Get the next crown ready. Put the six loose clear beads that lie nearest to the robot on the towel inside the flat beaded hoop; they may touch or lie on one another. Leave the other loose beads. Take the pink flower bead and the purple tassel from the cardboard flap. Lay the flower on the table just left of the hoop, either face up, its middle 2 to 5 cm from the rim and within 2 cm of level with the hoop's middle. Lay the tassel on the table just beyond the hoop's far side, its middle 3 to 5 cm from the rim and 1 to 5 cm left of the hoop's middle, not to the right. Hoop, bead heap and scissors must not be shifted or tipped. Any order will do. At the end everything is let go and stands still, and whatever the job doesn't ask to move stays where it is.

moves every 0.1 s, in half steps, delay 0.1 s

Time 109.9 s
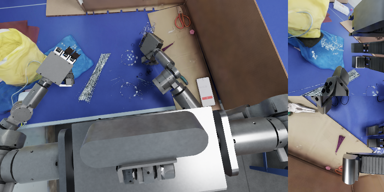C580 R517721351554584506519495402102e562686250 L412689320484597520514483597021e338658215

R488502499
R490502501
R490502501500498500500
R492502499
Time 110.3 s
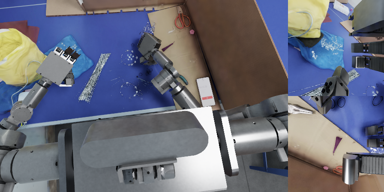C580 R515721351554584507521495402102e561685251 L412689320484597520514483597021e338658215

R494500499500498502500
R492500499
R492502499
R494502499500498500500
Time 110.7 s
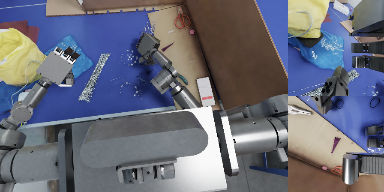C580 R513721351553584508522495403101e561685252 L412689320484597520514483597021e338658215

R494500499
R494500499
R494502499500498500500
R494502499
